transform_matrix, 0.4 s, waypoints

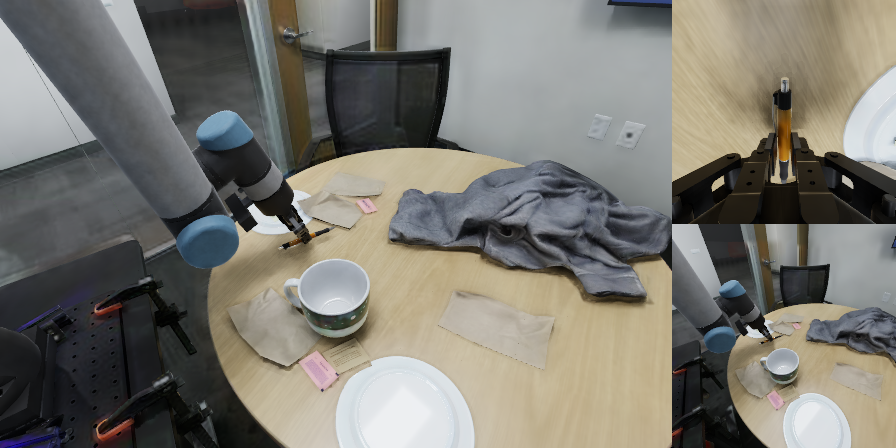R 513 122 40, 36 0 -93, 0 100 0, 12. Camera 316 -423 524, 35 69 -63, 86 -51 -8
matrix: -0.934 -0.002 0.358 0.513 -0.002 1.000 0.000 0.122 -0.358 -0.001 -0.934 0.040; gripper: 0.012

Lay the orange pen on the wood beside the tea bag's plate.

matrix: -0.935 0.003 0.355 0.513 0.002 1.000 -0.003 0.122 -0.355 -0.002 -0.935 0.028; gripper: 0.000
